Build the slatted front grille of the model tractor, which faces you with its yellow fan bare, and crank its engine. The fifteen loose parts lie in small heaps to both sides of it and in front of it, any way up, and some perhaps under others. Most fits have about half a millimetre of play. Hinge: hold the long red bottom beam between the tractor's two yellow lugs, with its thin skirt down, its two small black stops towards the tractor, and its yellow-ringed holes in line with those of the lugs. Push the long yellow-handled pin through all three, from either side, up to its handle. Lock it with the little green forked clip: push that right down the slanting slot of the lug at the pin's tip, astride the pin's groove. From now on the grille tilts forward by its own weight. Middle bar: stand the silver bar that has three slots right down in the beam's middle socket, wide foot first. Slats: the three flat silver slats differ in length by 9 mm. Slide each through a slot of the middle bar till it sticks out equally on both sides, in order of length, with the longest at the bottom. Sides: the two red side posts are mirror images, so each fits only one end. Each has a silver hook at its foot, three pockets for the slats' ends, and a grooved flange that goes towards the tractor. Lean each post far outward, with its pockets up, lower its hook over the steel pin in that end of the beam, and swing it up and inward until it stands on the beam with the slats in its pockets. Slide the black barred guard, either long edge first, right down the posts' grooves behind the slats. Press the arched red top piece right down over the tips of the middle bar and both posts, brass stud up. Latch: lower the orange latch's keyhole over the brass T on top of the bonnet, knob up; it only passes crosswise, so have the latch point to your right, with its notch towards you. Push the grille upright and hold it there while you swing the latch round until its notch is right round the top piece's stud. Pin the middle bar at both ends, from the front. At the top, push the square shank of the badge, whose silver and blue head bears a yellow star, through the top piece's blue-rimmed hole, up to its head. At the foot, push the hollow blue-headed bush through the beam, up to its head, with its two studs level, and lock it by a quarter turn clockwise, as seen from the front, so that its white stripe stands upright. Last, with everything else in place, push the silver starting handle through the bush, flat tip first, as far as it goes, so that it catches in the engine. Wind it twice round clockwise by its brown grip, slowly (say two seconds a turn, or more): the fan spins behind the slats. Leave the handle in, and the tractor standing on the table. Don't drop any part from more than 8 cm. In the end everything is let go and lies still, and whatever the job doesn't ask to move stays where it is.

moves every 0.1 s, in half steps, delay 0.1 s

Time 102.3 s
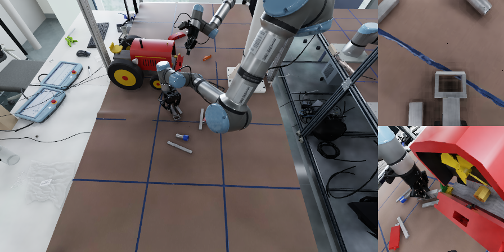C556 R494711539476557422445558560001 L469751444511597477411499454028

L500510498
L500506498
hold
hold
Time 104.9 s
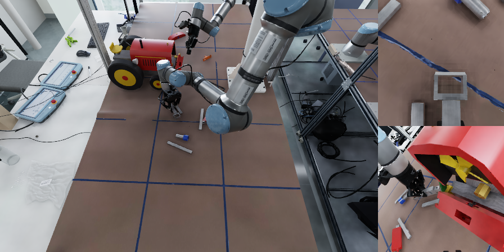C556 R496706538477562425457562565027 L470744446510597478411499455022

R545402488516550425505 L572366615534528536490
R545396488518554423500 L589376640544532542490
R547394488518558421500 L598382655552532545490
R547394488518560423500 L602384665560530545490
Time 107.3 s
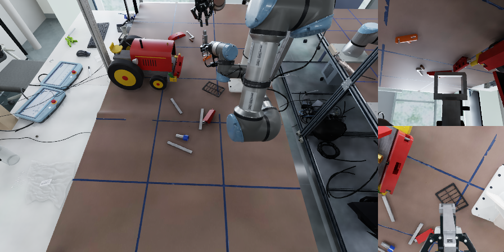C556 R519655530516591461592500538032 L521684526466542584407500463022

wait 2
R502524498
R502550498
R504572494500502498500
R506590490
R507594482
R511594475
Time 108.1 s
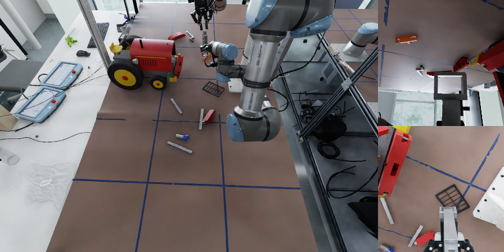C556 R519664529516591461593500538032 L521684526466542584407500463022

R511582475
R511568477
R509552482
R507540486
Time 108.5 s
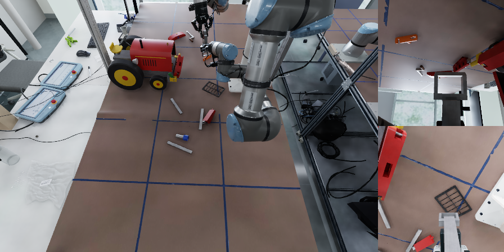C556 R520672526516591461593499537032 L521684526466542584407500463022

R506528492
R504518496
R504512498
R504508500
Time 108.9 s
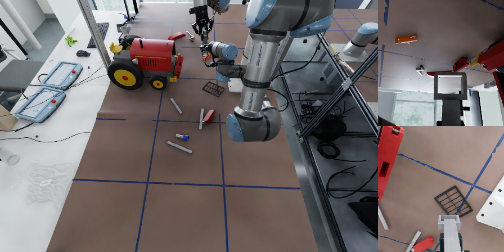C556 R521675525516591461593499537032 L521684526466542584407500462022

R502506500
R502506500
R502506500
R502504500
hold
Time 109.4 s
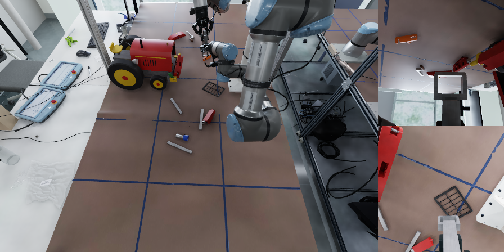C556 R521676525517591461593499537032 L521684526466542584407500463022

hold
hold
hold
R498498498
R496498498
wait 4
R498498500500500500468
R498498500500500500468
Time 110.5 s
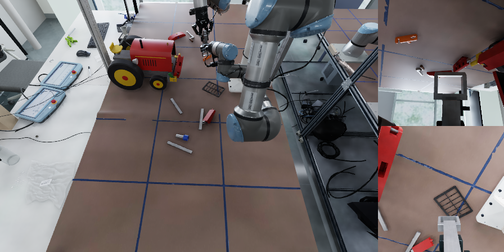C556 R521676525517591461593499537032 L521684526466542584407500463022

R500500500500500500468
hold
R500500500500500502479
R500500500500500502479
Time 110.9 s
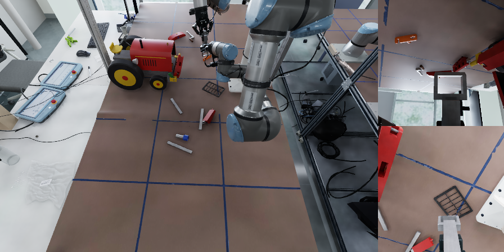C556 R521676525517591461593499537021 L521684526466542584407500462022

R500500500500500502479
hold
hold
hold
hold
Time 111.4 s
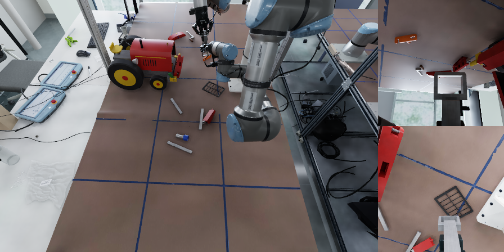C556 R520676525516591461593499537021 L521684526466542584407500462022

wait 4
L500500500500500500514
L500500500500500500509
L500500500500500500509
L500500500500500500509
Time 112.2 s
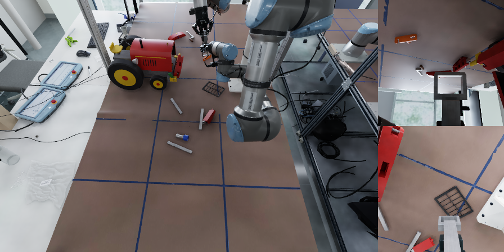C556 R520676525516591461593499537021 L521684526466542584407500462022

L500500500500500500509
hold
hold
hold
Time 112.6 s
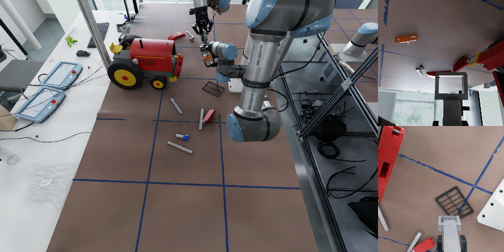C556 R521676525516591461593499538021 L521684526466542584407500462030

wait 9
L513486473
L523472447
L536456412
L547444388
R488506501502490506490 L537454406
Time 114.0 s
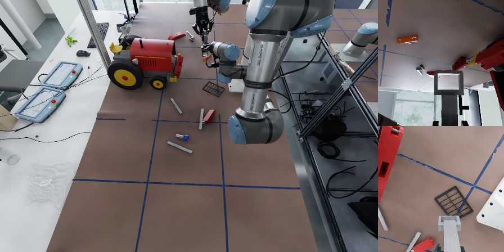C556 R521676525516591461593499538021 L523680519466542584407500462030

R478512501505480514490 L527466433
R456522500511458529490 L516478461
R436532499518438543490 L509488480
R422538498525422551490 L504494490
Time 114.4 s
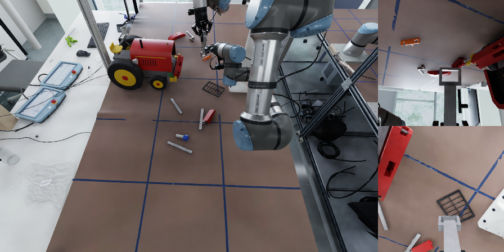C556 R517678525513593465588505547021 L527676511466542584407500462030

R416542496531412555490 L502498496
R412544496535406552490
R412544496539402550490
R412542498544400544490 L498502504
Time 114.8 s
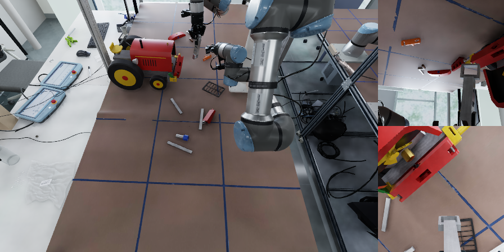C556 R507683525501598480562515577021 L527676510466542584407500462030

R412542498546398540490 L498502504
R424536498544410532490 L498502504
R436530499537424526490
R452532498527448517490
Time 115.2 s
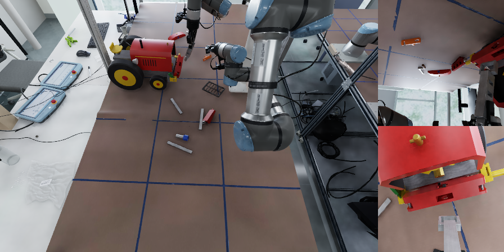C556 R497688525490599496525506597021 L527676510466542584407500462030

R462538500516468509490
R472540499510482506490
R478540499504492502490
R484534501
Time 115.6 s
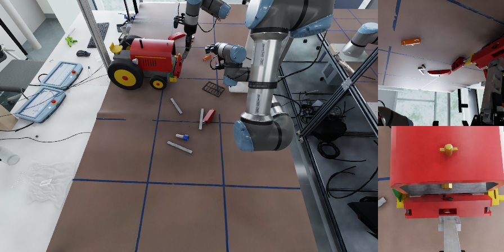C556 R492692525486599501512500599021 L527676510466542584407500462030

R488530503
R492522502
R494514502
R496508500
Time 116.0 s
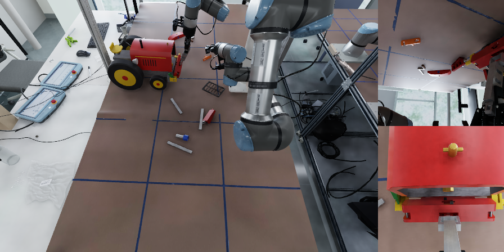C556 R491695525486599501511500599021 L527676510466542584407500462030

R498504500
hold
hold
hold
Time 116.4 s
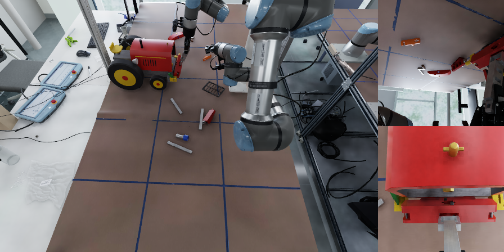C556 R491696525486599502511500599021 L527676510466542584407500462030

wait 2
R498500502
R498498502
R494506502
R492514502
R492520500
R490522500
R490524500
R490522500
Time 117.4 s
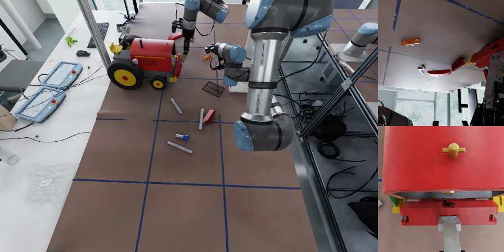C556 R490698525486599502511500599021 L527676510466542584407500462030

R492522500
R492520500
R494518500
R494516500
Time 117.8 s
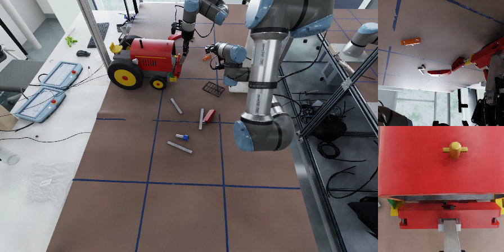C556 R488700525486599502511500599021 L527676510466542584407500462030

R494514500
R494514500
R496512500
R496510500
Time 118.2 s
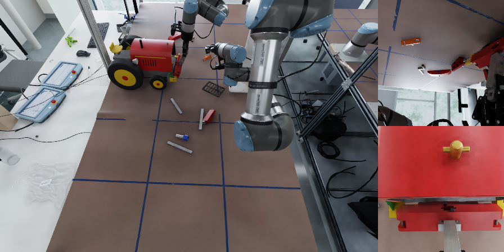C556 R488702525486599502511500599021 L527676510466542584407500462030

R496510500
R496510500
R496510500
R496508500
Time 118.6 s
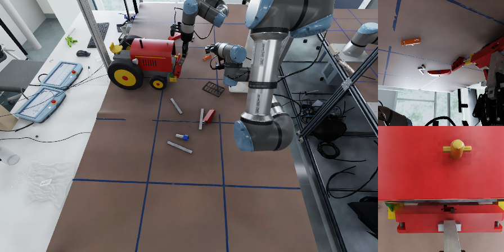C556 R487703525486599502511500599021 L527676510466542584407500462030

R498508500
R498508500
R498508500
R498508500
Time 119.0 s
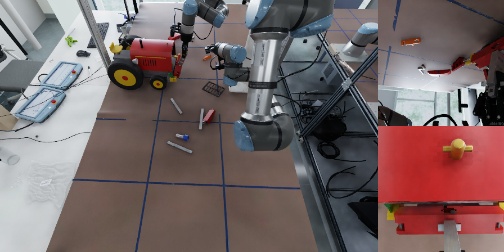C556 R487704525486599502511500599021 L527676510466542584407500462030

R496508500
R496508500
R496508500
R498508500
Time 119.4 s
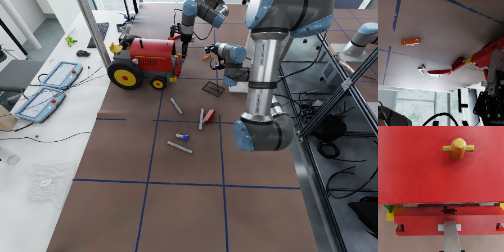C556 R487705525486599501511500599021 L527676510466542584407500462030

R500500500
hold
R502498500
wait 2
R500500500500500500514
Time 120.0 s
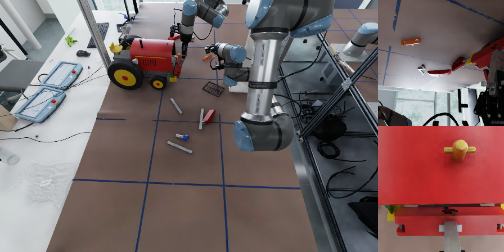C556 R486704525486599501511500599021 L527676510466542584407500462030

R500500500500500500509
R500500500500500500509
R500500500500500500509
R500500500500500500509
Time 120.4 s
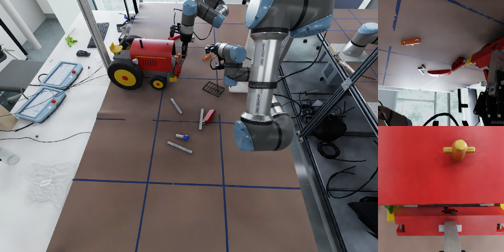C556 R486705525486599502511500599032 L527676510466542584407500462030

hold
hold
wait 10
R504476500 L497518474497490482500
R508454500 L493536448494482468500
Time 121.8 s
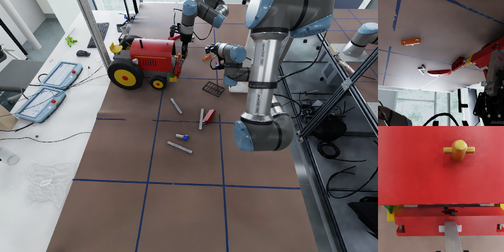C556 R486704525486599501511500599030 L527676510466542584407500462030

R512418499 L485562407489466442500
R516388499 L480582373486454425500
R520368505498498502500 L477596351484442413500
R527358511498494502500 L474604339483432405500
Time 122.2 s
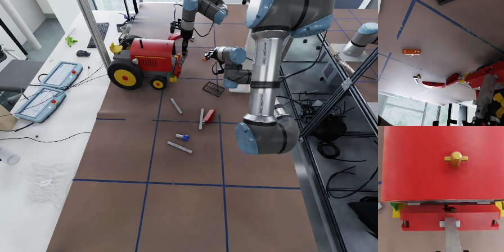C556 R488694525486599501511500599030 L525684499467555577416520449030

R538380540492478510500 L474606335483422407500
R549406570487462517500 L476606333483416407500
R559440597483448525500 L476604335484410413500
R564468619481438529500 L476602337482406417500
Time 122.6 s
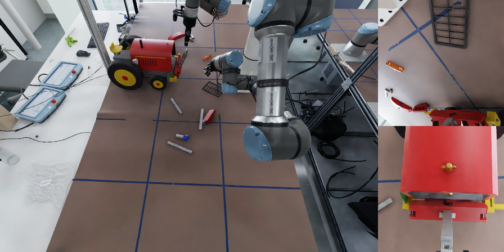C556 R493680530481598496501504600030 L522697479470573562450543425030

R568484629480434533500 L476600341482402421500
R571494633478432537500 L478598345482398425500
R571498635478432539500 L478598347483394431500
R571498635478434541500 L478596347481392435500
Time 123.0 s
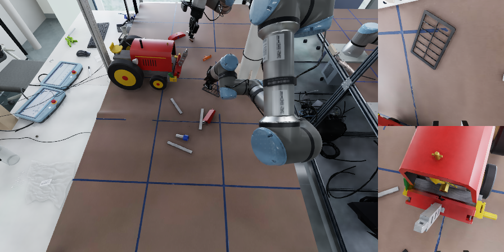C556 R500679545471594480472511595030 L519709461475586544499545411030

R568498629480438541500 L479594351481388441500
R564496621482442541500 L479592353479386443500
R560496613484448539500 L479590355479384449500
R555496607484452539500 L479590357480384451500
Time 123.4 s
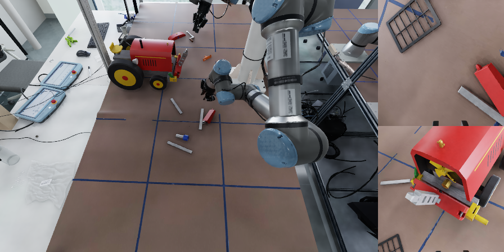C556 R508680560463586464447512584030 L517721443481595526550532419030

R553496602484458537500 L481588359478382457500
R551496598486460537500 L481588361478380459500
R549496596486464537500 L481594367478382463500
R547498594486464535500 L482600371476384465500
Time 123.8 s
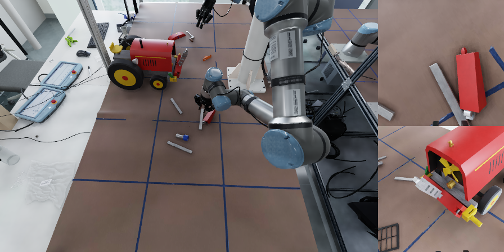C556 R514680572458577452431507572030 L514732426491599510587513452030

R540498580487470531500 L485604403483412475500
R533500568489474527500 L489606434487440485500
R522500549493484518500 L494580464494466492500
R516500531496490510500 L497554482496484496500
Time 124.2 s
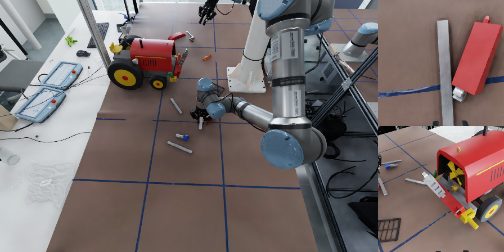C556 R519679581455568442422502563030 L513744415499600501599501484030

R509502518498494506500 L500532494498492498500
R504502510 L500516498
R502504506 L500508500
R500504504
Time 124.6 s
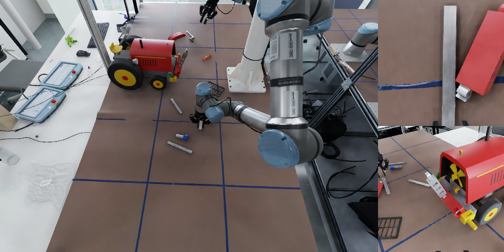C556 R520679583455567441421500561030 L513748414500600500599500487030

R500504502
hold
hold
hold
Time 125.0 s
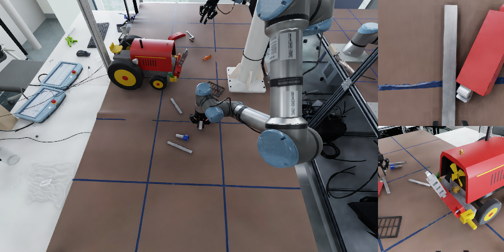C556 R520679584455567441420500561030 L513748414500600500599500488030

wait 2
L500502506
L500504510
L501508514
L501512516
L501516514
L501520512
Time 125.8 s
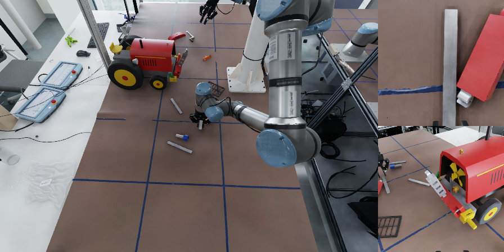C556 R520680584455567441421500561030 L513749416499600500599501487030

L500522508
L500522506
L500520504
L500518502
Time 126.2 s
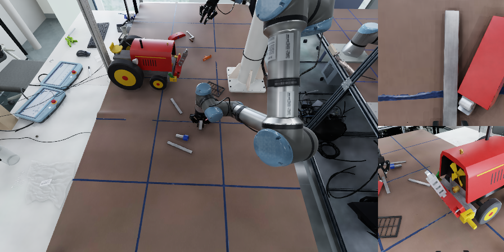C556 R520679584455567441421500561030 L513751417499600500599501487030

L500512500
L500508500
L500504500
hold
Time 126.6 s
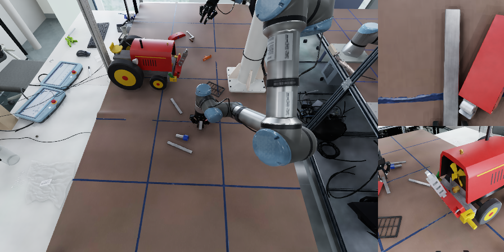C556 R520679584455567441421500561030 L513753417499600500599501487030

hold
hold
L500502498500500500470
L500500498500500500470
L500500500500500500470
